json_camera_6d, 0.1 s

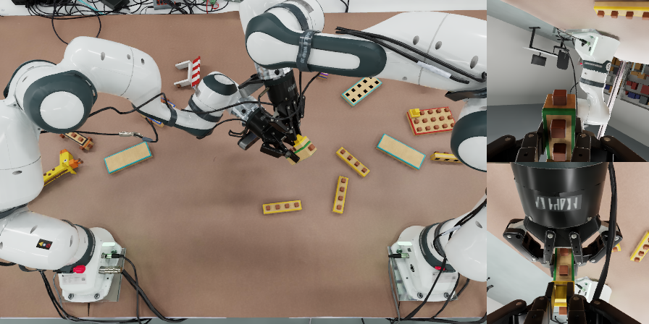R 139 -74 829, 34 80 50, 65 -58 49, 17. L 156 -22 871, 73 65 -23, 67 -58 46, 32. Camera 1038, -1 -35 -94
{"right": {"position": [0.139, -0.074, 0.829], "rotation": [-0.682, -0.160, 0.713, 0.649, -0.582, 0.490], "gripper": 0.017}, "left": {"position": [0.156, -0.022, 0.871], "rotation": [-0.168, 0.489, 0.856, 0.666, -0.584, 0.464], "gripper": 0.032}}

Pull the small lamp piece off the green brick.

{"right": {"position": [0.122, -0.101, 0.818], "rotation": [-0.666, -0.228, 0.710, 0.674, -0.592, 0.442], "gripper": 0.000}, "left": {"position": [0.168, 0.003, 0.886], "rotation": [-0.196, 0.467, 0.862, 0.669, -0.579, 0.466], "gripper": 0.000}}
